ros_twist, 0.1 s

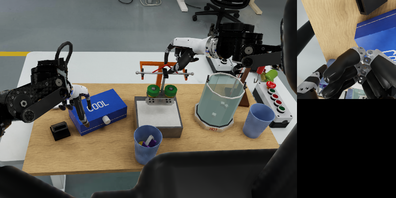R 492 18 263, -4 74 -67, 99 12 7, 31, tips -47 125 179, -51 178 196, -54 128 145, -73 134 134, -93 140 125. L 430 248 127, -18 -50 -85, 98 -4 -19, 74, tips 33 92 189, 34 196 197, 41 122 149, 63 127 142, 84 130 134. Camera -116 200 742, 70 -16 -70, -12 -99 10

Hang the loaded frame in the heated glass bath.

right_twist: {linear: {x: 0.019, y: 0.013, z: 0.038}, angular: {x: 0.03, y: -0.13, z: 0.00}}
right_gripper: {position: 0.000}
right_thumb: {thumb_x: 0.010, thumb_y: 0.089, thumb_z: -0.038}
right_index: {index_x: -0.011, index_y: -0.138, index_z: -0.018}
right_middle: {middle_x: 0.000, middle_y: 0.000, middle_z: 0.000}
right_ring: {ring_x: 0.000, ring_y: 0.000, ring_z: 0.000}
right_little: {little_x: 0.000, little_y: 0.000, little_z: 0.000}
left_twist: {linear: {x: 0.000, y: 0.000, z: 0.000}, angular: {x: 0.00, y: 0.00, z: 0.00}}
left_gripper: {position: 0.079}
left_thumb: {thumb_x: 0.000, thumb_y: 0.000, thumb_z: 0.000}
left_index: {index_x: 0.000, index_y: 0.000, index_z: 0.000}
left_middle: {middle_x: 0.000, middle_y: 0.000, middle_z: 0.000}
left_ring: {ring_x: 0.000, ring_y: 0.000, ring_z: 0.000}
left_little: {little_x: 0.000, little_y: 0.000, little_z: 0.000}
